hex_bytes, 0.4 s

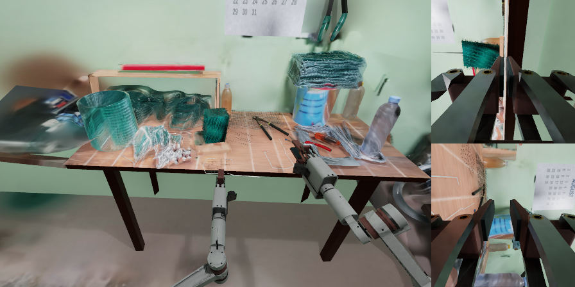R 272 402 571, -11 -1 99, 0 -100 -1, 22. L 21 532 579, 5 0 100, -1 100 0, 4. Base. Camera 534, 0 56 83, 100 0 0

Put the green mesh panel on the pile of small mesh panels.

800800800800800800B7D8057E78007F08057FEFFF800800800
